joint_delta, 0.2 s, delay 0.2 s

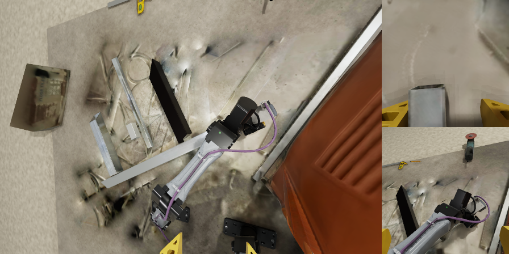R joints 16 68 111 -70 7 15, 267 -126 468, 89 12 -44, 4 -98 -18, 93. L joints -33 145 119 -35 14 23, 478 -179 13, 27 -46 -85, -86 -50 0, 49. Camera 457 -170 696, -6 36 -93, 5 -93 -36

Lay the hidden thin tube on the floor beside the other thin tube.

L549324221596534553501
